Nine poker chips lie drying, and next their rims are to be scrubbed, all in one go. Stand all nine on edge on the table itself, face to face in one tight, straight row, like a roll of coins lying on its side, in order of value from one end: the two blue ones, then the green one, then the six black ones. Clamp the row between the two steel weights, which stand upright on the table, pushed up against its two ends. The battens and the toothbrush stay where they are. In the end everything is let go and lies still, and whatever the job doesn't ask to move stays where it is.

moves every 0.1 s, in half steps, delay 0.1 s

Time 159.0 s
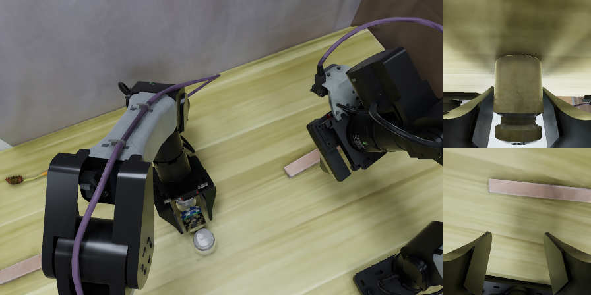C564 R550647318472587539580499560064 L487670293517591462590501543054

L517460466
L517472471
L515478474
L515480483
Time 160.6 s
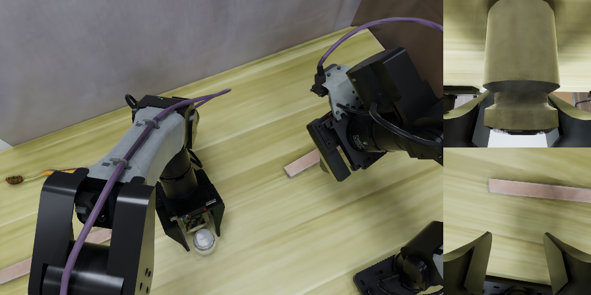C564 R550647318472587539580499560064 L491667285517591462590501543054

hold
hold
hold
L499500497498502499470
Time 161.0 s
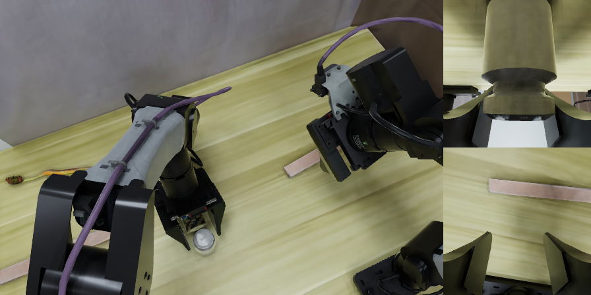C564 R550647318472587539580499560064 L491667286517591463590501544054

L499500497498502499470
L496500503498502499482
L494500508497502501487
L491500513497502501487
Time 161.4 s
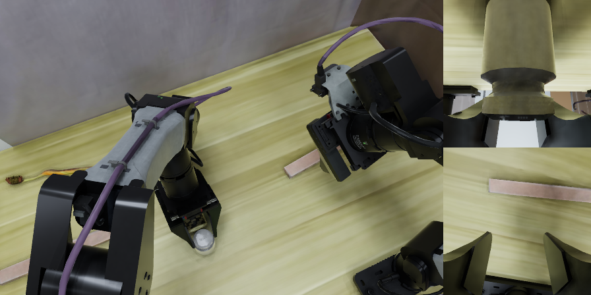C564 R550647318472587539580499560064 L491667286517591463590501544038

L488500519497502501487
L488500510
L488502505494502499490
L485502504491502500490
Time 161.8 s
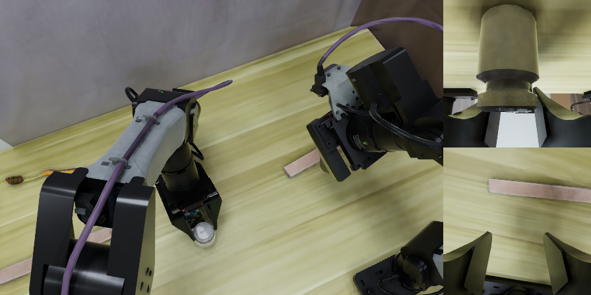C564 R550647318472587539580499560064 L491667289517592466590500544038

L484502505491502500490
L482502504491500500490
L481502502493500501490
L482502500493502501490
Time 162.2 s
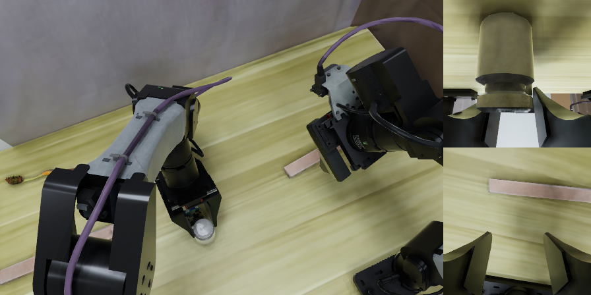C564 R550647318472587539580499560064 L491667290517592466590500544038

L485502499493502501490
L486502497491502500490
L485502495491502500490
L485502495491502500490
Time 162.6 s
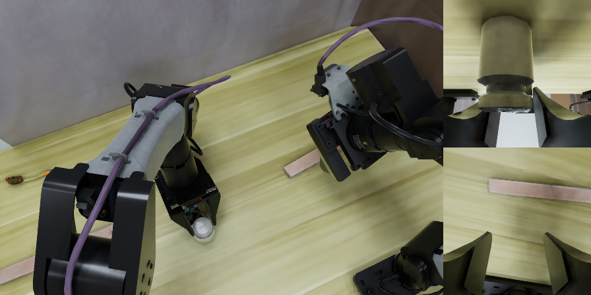C564 R550647318472587539580499560064 L491667291517592466590500544038

L485502495491500500490
L488502494493500501490
L490500493
L494500495
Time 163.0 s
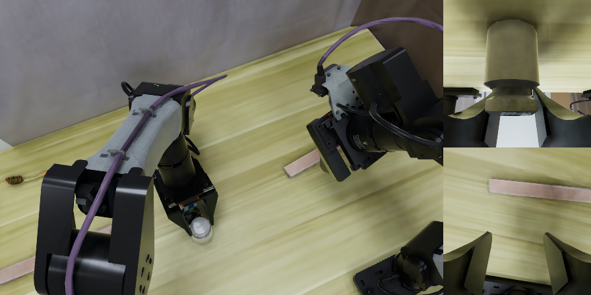C564 R550647318472587539580499560064 L490667291517591464590500544038

L496500496
L497500496
hold
hold
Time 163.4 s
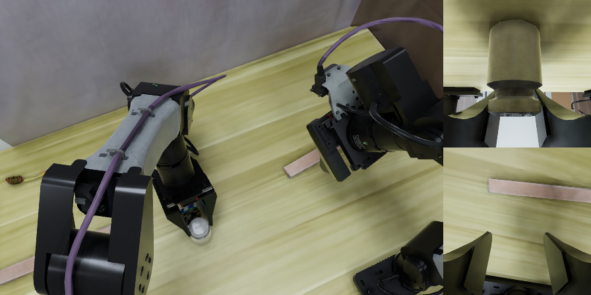C564 R550647318472587539580499560064 L489667291517591463590500543038

hold
L499500497499500502525
L499500497499500502525
L500492500500500500520
L501486507
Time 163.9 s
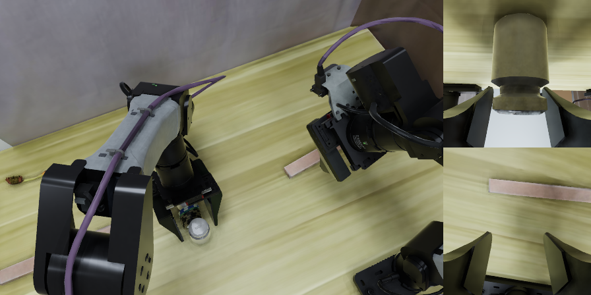C564 R550647318472587539580499560064 L489666289517590461590502543062

L502468510
L502454510
L501438512513500502500
L498426513520500505500
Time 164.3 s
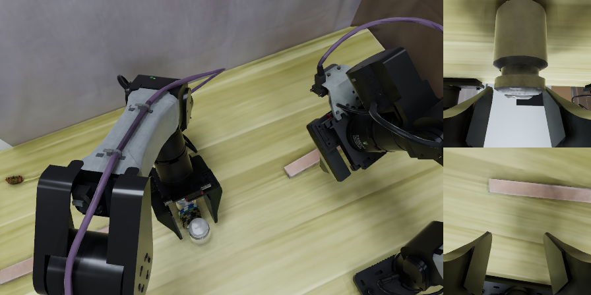C564 R550647318472587539580499560064 L489662290517590460590503543062

L498428513532500512500
L500430513543500517500
L502444514548500520500
L504462513549500523500
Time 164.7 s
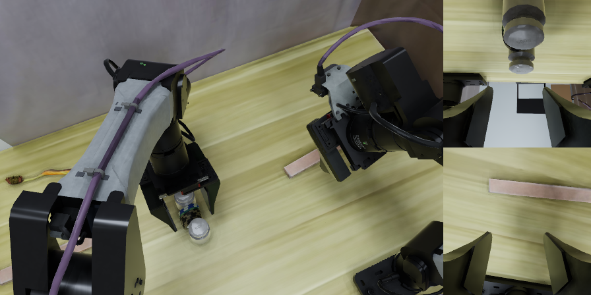C564 R550647318472587539580499560064 L487652291512595470590502543062

L506480519552498522500
L507488530556498522500
L505490538562496520500
L508488547564496519500
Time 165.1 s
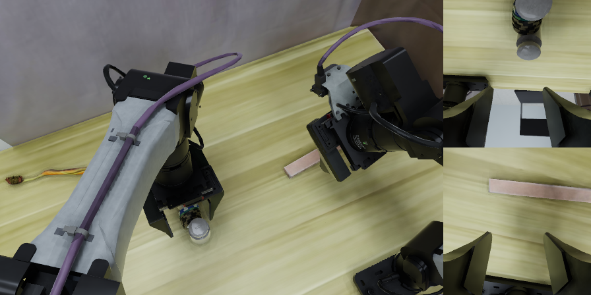C564 R550647318472587539580499560064 L487647287501599485591505542062

L509490549561496517500
L510490552560496515500
L511492550553496511500
L511492548547496508500
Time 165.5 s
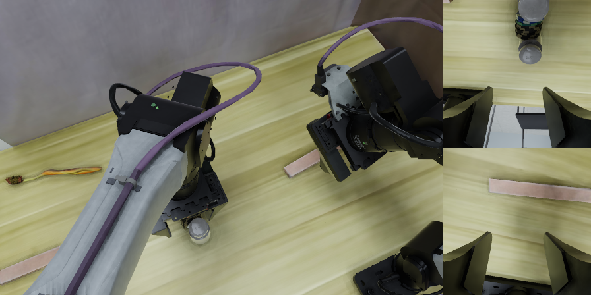C564 R550647318472587539580499560064 L486645287491600503591507541062

L513492549541496503500
L514494547534496499500
L514494543530496497500
L515494541527496496500
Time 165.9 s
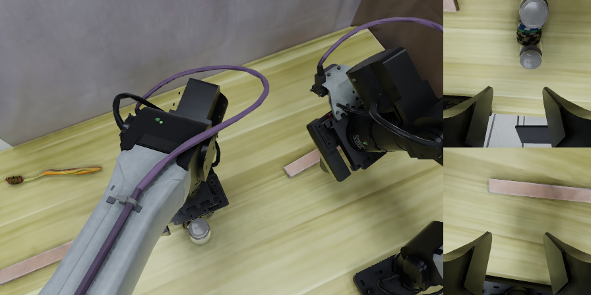C564 R550647318472587539580499560064 L485645288487599511590508542062

L516494539527498496500
L517494538525498495500
L516494535521500495500
L512496530515500496500
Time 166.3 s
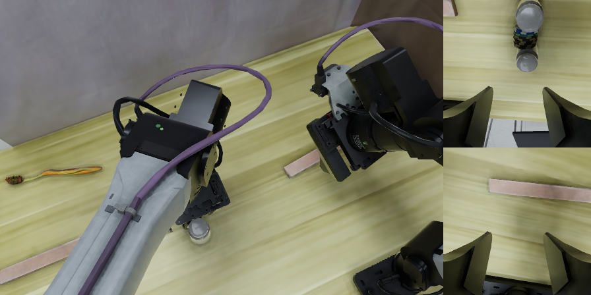C564 R550647318472587539580499560064 L486645290487598516590505543062

L508500524511500496500
L505500516505500498500
L503500508
hold
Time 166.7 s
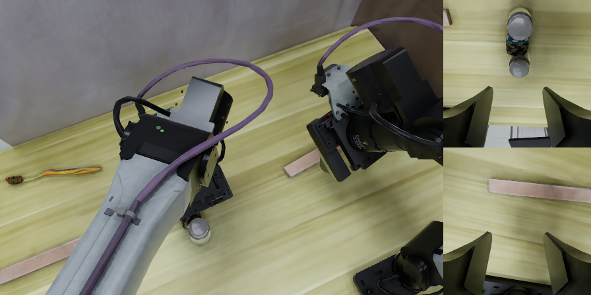C564 R550647318472587539580499560064 L487644293488597521590501544062

hold
hold
hold
hold
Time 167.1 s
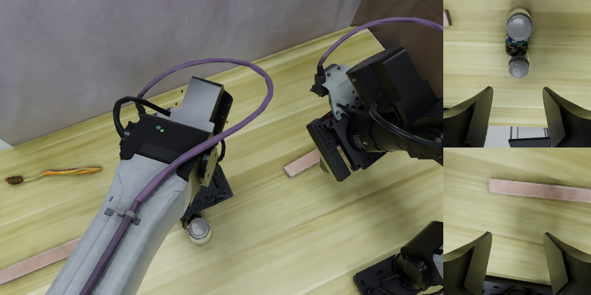C564 R550647318472587539580499560064 L487644293488597522590501544062

hold
hold
hold
hold
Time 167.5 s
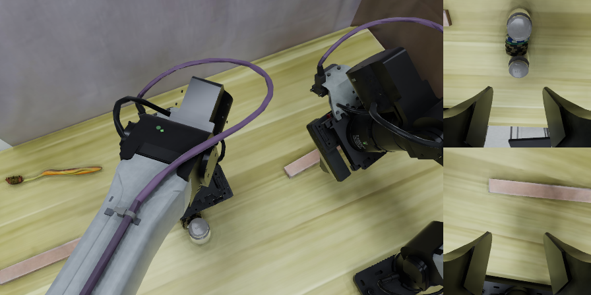C564 R550647318472587539580499560064 L487644293488597522590501544062

hold
hold
hold
hold
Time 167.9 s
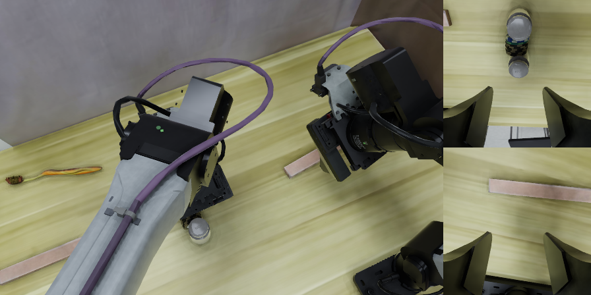C564 R550647318472587539580499560064 L487644293488597522590501544062

done
